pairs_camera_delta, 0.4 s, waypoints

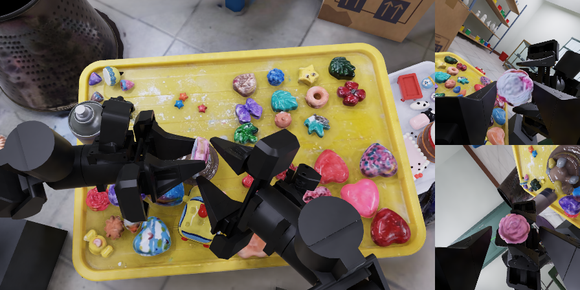R -9 25 498, -69 -57 44, -29 78 56, 63. L -28 13 506, 99 -10 -1, 4 52 -86, 43. Camera 679, 0 -32 -95

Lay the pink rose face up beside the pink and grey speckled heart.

R: position x=-13 y=-10 z=+6 rotation rx=+0.5 ry=-0.3 rz=-0.9 grip=+1 | L: position x=+0 y=+0 z=+0 grip=-5
